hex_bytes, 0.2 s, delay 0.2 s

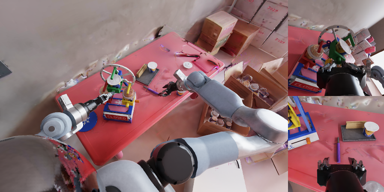R 114 825 585, -51 79 34, 55 0 83, 69. L -158 629 433, 51 41 76, 70 -71 -9, 16. Camera 883, 0 83 55, 100 0 0

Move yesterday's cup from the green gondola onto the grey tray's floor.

8247FD7D380080080052C800800800800800800FFF
